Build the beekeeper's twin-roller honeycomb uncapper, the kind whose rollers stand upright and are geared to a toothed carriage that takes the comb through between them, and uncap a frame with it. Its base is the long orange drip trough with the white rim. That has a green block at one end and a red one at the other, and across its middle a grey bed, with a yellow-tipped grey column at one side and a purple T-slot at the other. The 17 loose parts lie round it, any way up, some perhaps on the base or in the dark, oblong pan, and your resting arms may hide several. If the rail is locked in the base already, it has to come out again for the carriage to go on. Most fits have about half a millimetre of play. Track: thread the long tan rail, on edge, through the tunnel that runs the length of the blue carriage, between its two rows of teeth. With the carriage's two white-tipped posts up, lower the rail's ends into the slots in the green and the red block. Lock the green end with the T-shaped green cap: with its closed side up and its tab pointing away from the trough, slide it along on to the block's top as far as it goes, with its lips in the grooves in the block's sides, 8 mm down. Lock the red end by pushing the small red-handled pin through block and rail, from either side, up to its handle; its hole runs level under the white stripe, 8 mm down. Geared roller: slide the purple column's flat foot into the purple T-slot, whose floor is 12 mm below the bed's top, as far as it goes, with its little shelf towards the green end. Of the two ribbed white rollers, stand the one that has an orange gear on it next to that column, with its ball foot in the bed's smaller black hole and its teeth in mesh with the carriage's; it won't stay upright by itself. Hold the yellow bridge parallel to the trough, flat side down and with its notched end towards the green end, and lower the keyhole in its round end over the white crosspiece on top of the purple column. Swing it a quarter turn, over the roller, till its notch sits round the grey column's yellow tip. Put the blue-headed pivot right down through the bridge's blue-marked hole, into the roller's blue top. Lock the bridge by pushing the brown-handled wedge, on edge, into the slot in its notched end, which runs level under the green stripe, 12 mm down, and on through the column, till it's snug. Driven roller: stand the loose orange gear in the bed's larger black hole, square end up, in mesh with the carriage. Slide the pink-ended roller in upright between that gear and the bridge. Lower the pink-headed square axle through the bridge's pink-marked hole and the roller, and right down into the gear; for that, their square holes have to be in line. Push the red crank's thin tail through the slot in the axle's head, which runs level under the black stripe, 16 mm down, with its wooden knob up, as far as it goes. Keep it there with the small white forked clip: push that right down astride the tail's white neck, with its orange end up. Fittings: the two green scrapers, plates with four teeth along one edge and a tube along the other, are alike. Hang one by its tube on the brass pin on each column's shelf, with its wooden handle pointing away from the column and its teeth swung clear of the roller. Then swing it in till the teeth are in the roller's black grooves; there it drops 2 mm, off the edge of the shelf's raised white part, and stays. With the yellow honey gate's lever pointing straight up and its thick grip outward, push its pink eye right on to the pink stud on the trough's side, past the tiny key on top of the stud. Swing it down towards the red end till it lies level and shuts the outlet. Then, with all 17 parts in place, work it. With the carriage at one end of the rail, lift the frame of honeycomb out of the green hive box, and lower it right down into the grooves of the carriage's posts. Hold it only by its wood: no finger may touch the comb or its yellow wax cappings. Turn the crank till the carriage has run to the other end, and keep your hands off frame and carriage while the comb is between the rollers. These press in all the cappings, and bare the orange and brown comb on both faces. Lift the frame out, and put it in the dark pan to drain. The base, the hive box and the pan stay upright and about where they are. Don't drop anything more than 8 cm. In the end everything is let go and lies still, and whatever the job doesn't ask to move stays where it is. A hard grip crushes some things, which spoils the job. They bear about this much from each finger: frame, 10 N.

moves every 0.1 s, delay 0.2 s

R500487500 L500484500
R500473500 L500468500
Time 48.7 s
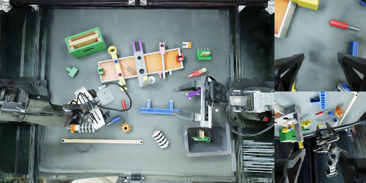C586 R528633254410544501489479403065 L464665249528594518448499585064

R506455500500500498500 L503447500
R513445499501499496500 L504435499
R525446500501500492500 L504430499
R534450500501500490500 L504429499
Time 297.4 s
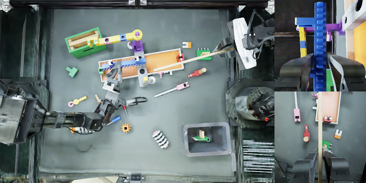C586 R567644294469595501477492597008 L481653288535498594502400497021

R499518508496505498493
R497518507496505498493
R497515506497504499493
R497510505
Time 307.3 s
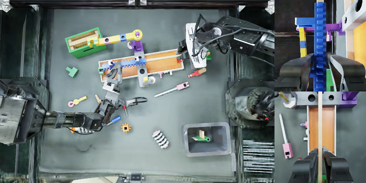C586 R534653293473596494486502599008 L481653288535498594501400497021

R492498499
R492498499
R492498499
R492497499
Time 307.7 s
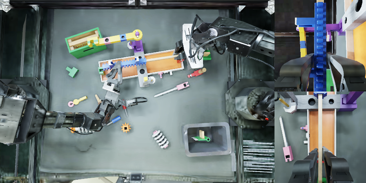C586 R532653292473596494486502599008 L481653288535498594501400497021

R493498499
R492497499
R491497499
R492497498
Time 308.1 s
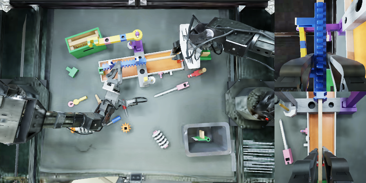C586 R529653292473596494486502599008 L481653288535498594501400497021

R492497499
R492497499
R492497499
R492497499
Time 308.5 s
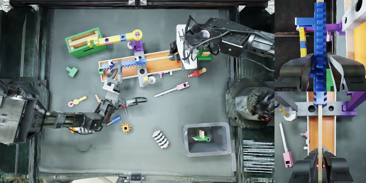C586 R527653292474596494486502599008 L481653288535498594501400497021

R491496499
R492496499
R492496499
R491497498
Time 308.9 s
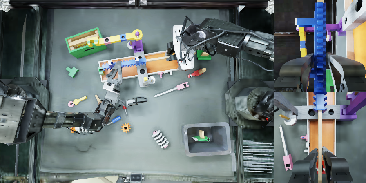C586 R524653291474596494486502599008 L481653288535498594501400497021

R491496499
R491496499
R491496499
R492496499
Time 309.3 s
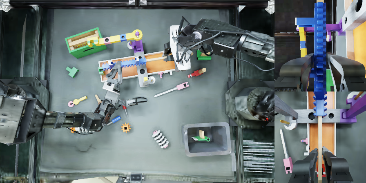C586 R522653291474596494486502599008 L481653288535498594501400497021

R492496499
R491495499
R491495499
R491495499
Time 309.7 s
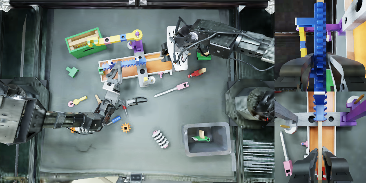C586 R519653290474596494486502599008 L481653288535498594501400497021

R491495499
R491495499
R492495499
R493495499
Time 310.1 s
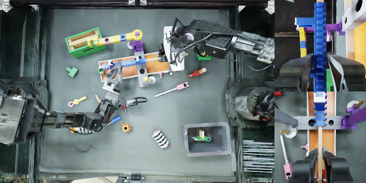C586 R517653290474596494486502599008 L481653288535498594501400497021

R495495499
R496495500
R498496500
R498495500
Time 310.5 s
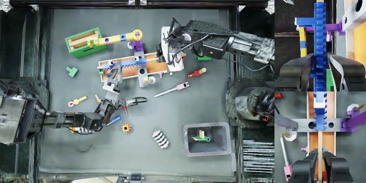C586 R515653290474596494486502599008 L481653288535498594501400497021

R498495500
R498495500
R498495500
R498495500
R498496500
R499496500
R499496500
R499496500
R499496500
R499496500
R499496500
R499496500
R499497500
R499497500
R499497500
R499497500
R499498500
R499497500
R499497500
R499498500
R499498500 L500500499500500500521
R499498500 L500500500500500500521
L500500500500500500517
R502502501
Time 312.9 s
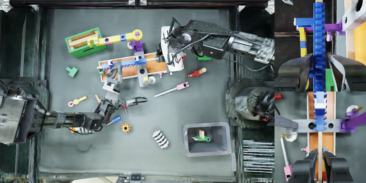C586 R514651289473596494485501599008 L481653288535498594502400498039

R502504501
R502504501 L499498500
R502504501 L499498500
R502504501 L494498486
R502504501 L489498472
R503504502 L491498473
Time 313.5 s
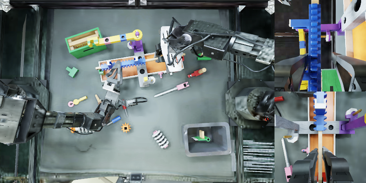C586 R514651289472596495485501599008 L480653288534499594502400498041

R503504502 L485494472500498500500
R503503502 L477491474499494500500
R503503502 L475489474499494500500
R503503502 L472485483496490501500
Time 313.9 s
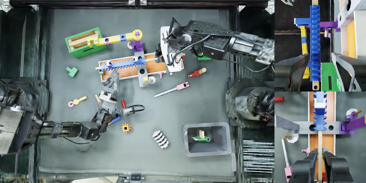C586 R514651289472596495485501599008 L475653278531499595503400498041

R503503502 L466482497493485503500
R503503502 L463481507490482503500
R503503502 L464483510488482503500
R503503502 L465485511487482503500
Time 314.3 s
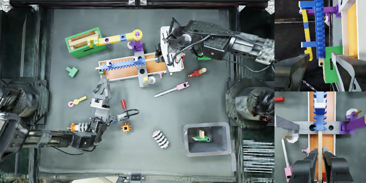C586 R514651289472596495485501599008 L465648274517508598506400507041

R503503502 L465487512486483503500
R503503502 L466489511485484503500
R503503502 L468490510484485503500
R503503502 L469491508483486502500
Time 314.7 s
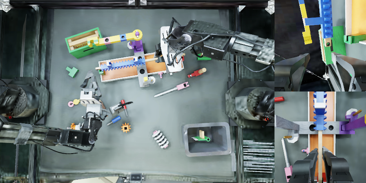C586 R514651289472596495485501599008 L454643277496525597508404526041

R503503502 L470492506483487502500
R503503502 L472493503482488501500
R503504502 L473494502481489500500
R503503502 L475493500481490499500
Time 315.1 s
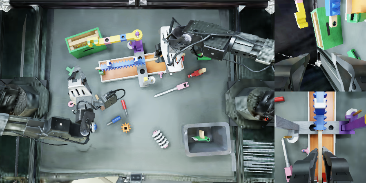C586 R514651289472596495485501599008 L445640278481545587505412547041

R503503502 L476493499480491499500
R503503502 L478493497480493498500
R503504502 L480493495480494496500
R503503502 L481492493480495494500
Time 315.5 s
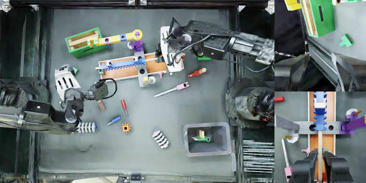C586 R514651289472596495485501599008 L436637277473566570498427568041

R503503502 L483492492480496494500
R503503502 L485491491480497492500
R503504502 L487490490481498491500
R503503502 L489489489482499490500
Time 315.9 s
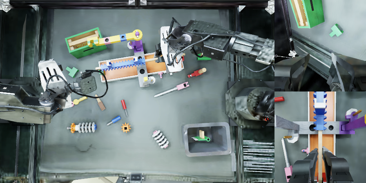C586 R514651289472596495485501599008 L431633274477583550490447584041

R503503502 L490488488482500489500
R503503502 L492485488483502487500
R503503502 L494484487484502486500
R503503502 L495482487486503485500
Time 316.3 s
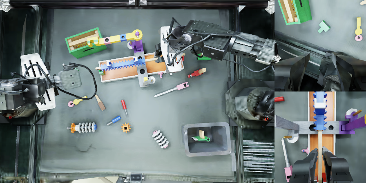C586 R514651289472596495485501599008 L427628270491595530484469594041

R503503502 L496481487488504484500
R503503502 L498479487489504483500
R503504502 L499478486490505482500
R503504502 L499476487492505481500
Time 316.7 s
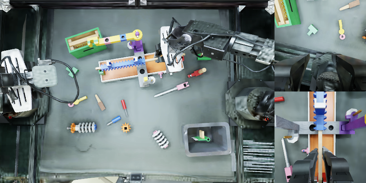C586 R514651289472596495485501599008 L424620265512598515485487598041

R502503501 L499475487494505481500
R502503501 L499473487496505481500
R502503501 L500473486497506480500
R503503501 L500471486499506480500
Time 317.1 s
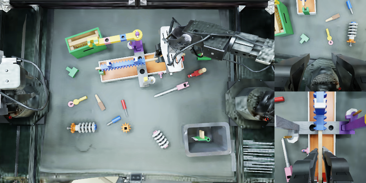C586 R514651289472596495485501599008 L422611261536593506490498599041

R502502502 L500470487500506480500
R502502502 L500470486502506480500
R502502502 L500470486504506481500
R502503501 L502480489503505488500
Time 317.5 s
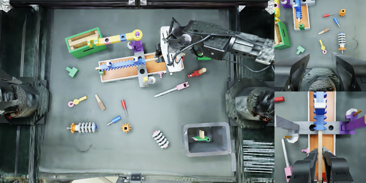C586 R514651289472596495485501599008 L420601256559581503495499600041

R502503501 L504489493502505495500
R502502501 L506496501
R502502501 L506497502
R502503501 L506498501
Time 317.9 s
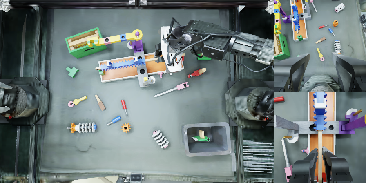C586 R514651289472596495485501599008 L419597253567574502500497600041

R502503501 L506498500
R502502501 L506498500
R502502501 L506498500
R502502501 L505498500
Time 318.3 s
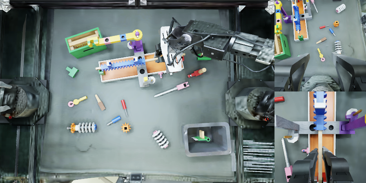C586 R514651289472596495485501599008 L419597253568574502500497600041

R502502501 L505498500
R502502501 L505499499
R502502501 L505500500
R502502501 L505500500
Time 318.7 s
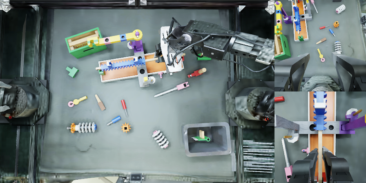C586 R514651289472596495485501599008 L419596253568573502500497600041

R501502500 L505500499
R501502500 L505500500
R501502500 L505500499
R501502500 L505500499
R501502500 L504500500
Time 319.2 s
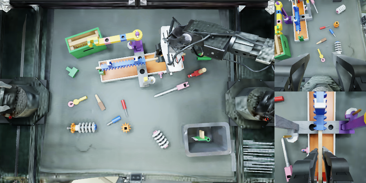C586 R514651289473596495485501599008 L419596253568573502500497600041

R501502500 L504500499
R500502499 L504500499
R500502499 L504500499
L504500499
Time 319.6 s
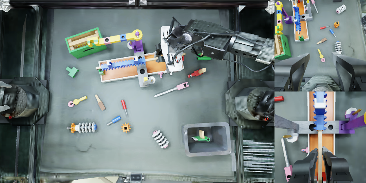C586 R514651290473596495485501599008 L419596253568573502499497600041

L504500500
L504500499
L504500500
L504500500
